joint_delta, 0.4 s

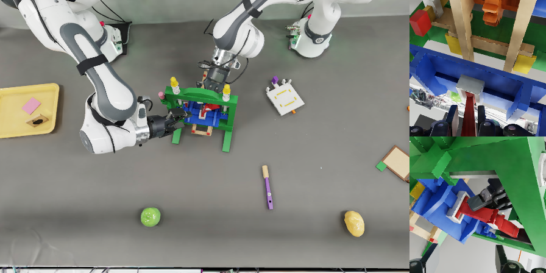R joints 20 28 6 -98 55 109 150, 483 -62 237, -41 71 -57, -28 50 82, 60. L joints -14 19 -42 -128 119 146 24, 408 7 178, 72 -37 -59, 18 91 -37, 22. Camera 827 39 1061, -32 -4 -95, 0 100 -4

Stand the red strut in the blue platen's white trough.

R471514497544445429441501 L502380486429432550496501
